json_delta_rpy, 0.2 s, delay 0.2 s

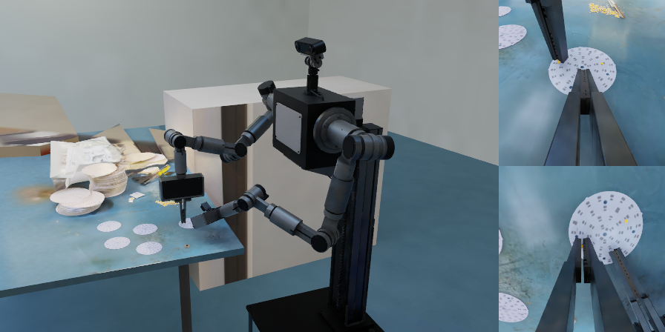R 550 -104 24, 0 0 -100, -100 3 0, 3. L 508 -83 17, 36 -77 -52, -91 -42 -1, 0. Base. Camera 883 1516 837, -33 -88 -34, -94 35 0

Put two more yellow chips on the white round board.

{"right": {"position": {"x": 1.6, "y": -1.0, "z": -1.7}, "rotation": {"roll": -0.1, "pitch": -0.1, "yaw": 0.0}, "grip": 0.01}}
